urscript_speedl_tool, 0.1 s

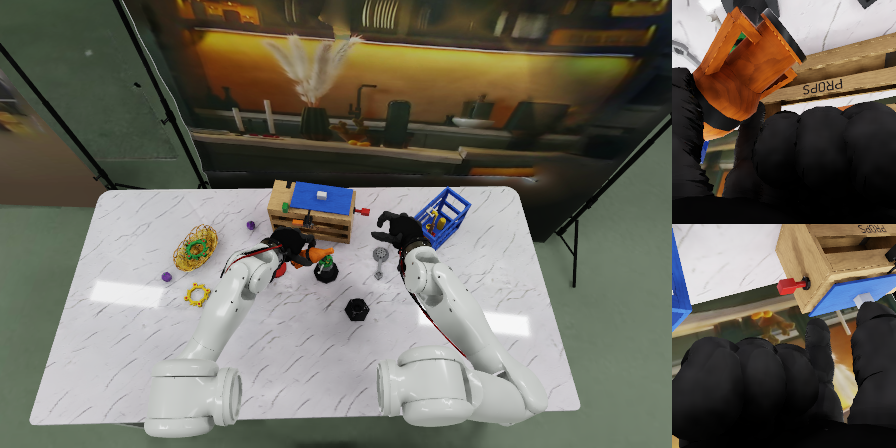R 126 1044 577, -85 45 29, -40 -17 -90, 28, tips -2 -126 193, 2 -175 194, 10 -130 121, 20 -128 110, 29 -125 98. L -79 1110 526, 48 85 -20, 6 19 98, 41, tips -49 129 184, -47 192 185, -16 137 116, -2 136 108, 9 134 100. Camera 1298, 0 87 50, 100 0 0

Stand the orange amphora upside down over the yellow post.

speedl(in_tool([-0.054, 0.093, 0.081, -0.15, -0.33, -0.10]), a=5) # right
rq_move(168) # right
set_thumb([0.000, 0.000, 0.000]) # right
set_index([0.000, 0.000, 0.000]) # right
set_middle([0.000, 0.000, 0.000]) # right
set_ring([0.000, 0.000, 0.000]) # right
set_little([0.000, 0.000, 0.000]) # right
speedl(in_tool([-0.168, 0.154, 0.070, 0.49, -0.34, 0.69]), a=5) # left
rq_move(255) # left
set_thumb([0.000, 0.000, 0.000]) # left
set_index([0.000, 0.000, 0.000]) # left
set_middle([0.000, 0.000, 0.000]) # left
set_ring([0.000, 0.000, 0.000]) # left
set_little([0.000, 0.000, 0.000]) # left
